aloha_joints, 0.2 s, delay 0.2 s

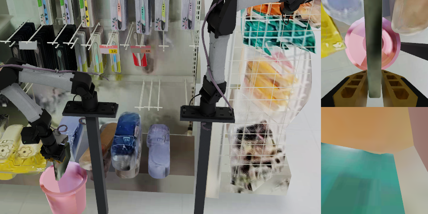R joints -63 90 94 -60 -49 -49, 277 -501 806, 84 1 -54, 2 -100 2, 94. L joints 94 167 45 27 12 104, 16 415 199, 20 -6 -98, -17 -98 3, 18. Camera -1270 -137 1418, 82 6 -57, 7 -100 0
[1.640, 2.909, 0.793, 0.466, 0.202, 1.819, 0.19, -1.103, 1.577, 1.649, -1.039, -0.848, -0.856, 1.00]

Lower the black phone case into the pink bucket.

[1.650, 3.127, 0.992, 0.489, 0.195, 1.838, 0.00, -1.103, 1.577, 1.649, -1.039, -0.848, -0.856, 1.00]
